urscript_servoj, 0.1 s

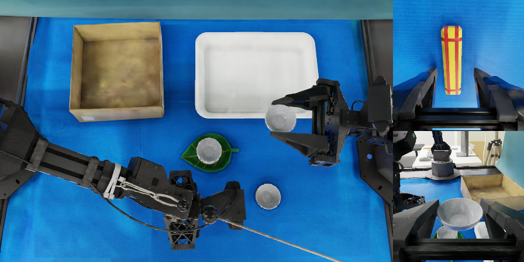R joints -6 -26 75 -1 -48 1, 31 -140 211, 10 99 0, 99 -10 -1, 53. L joints -16 28 4 0 58 -19, -122 36 17, 0 0 -100, -100 -6 0, 47. Camera -167 5 798, 28 0 -96, 2 -100 0
servoj([-0.0991, -0.4533, 1.3067, -0.0089, -0.8425, 0.0166]) # right
rq_move(63) # right
servoj([-0.2765, 0.4840, 0.0726, -0.0066, 1.0127, -0.3282]) # left
rq_move(85) # left

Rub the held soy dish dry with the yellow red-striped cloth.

rq_move(212) # right
servoj([-0.2697, 0.4828, 0.0733, -0.0067, 1.0120, -0.3173]) # left
rq_move(87) # left
